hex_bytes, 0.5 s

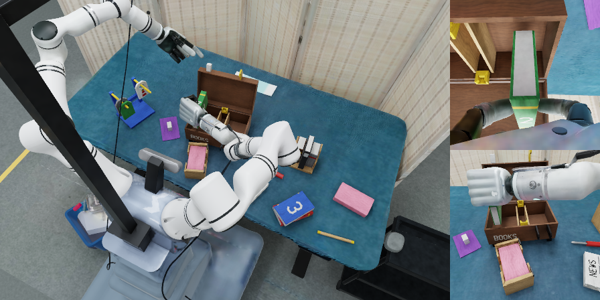R -96 990 796, 22 69 69, -95 -1 31, 21, tips -2 96 119, -15 116 149, -15 87 76, -34 78 72, -51 80 66. L -93 798 878, 90 15 -41, 18 72 66, 95, tips 6 67 144, 16 152 150, 21 87 84, 37 78 73, 54 80 67. Camera 1155, 1 85 53, 100 -1 0

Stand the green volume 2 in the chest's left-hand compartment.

86080083A800800800FFF80080080080080080080080080080080080080080080080080080080080080009A800800800800800800800800800800800800800800800
